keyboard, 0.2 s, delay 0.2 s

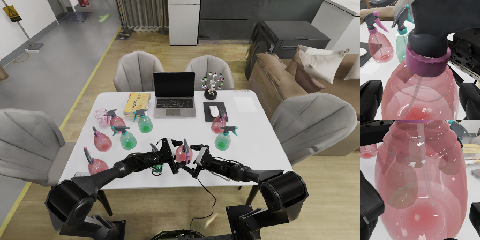R 38 712 388, -85 27 46, 44 -16 89, 89. L 14 670 387, 85 35 39, 34 19 -92, 76. Camera 864, 0 75 66, 100 0 0

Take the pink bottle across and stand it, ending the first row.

R> a1 f1 L> x28
